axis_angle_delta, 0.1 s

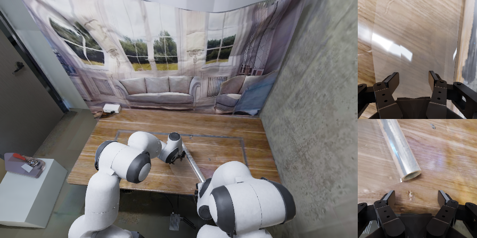R 322 -213 44, 59 -13 -80, 10 -97 24, 72. L 516 -9 16, 3 -5 -100, 50 -86 6, 50. Camera -54 -47 1145, 66 4 -75, 8 -100 2

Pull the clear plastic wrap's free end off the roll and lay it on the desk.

right position: 0.0 0.0 0.0; gripper: 7.2
left position: -0.2 0.3 0.2; rotation: 0.48 0.38 0.79 0.8; gripper: 5.0
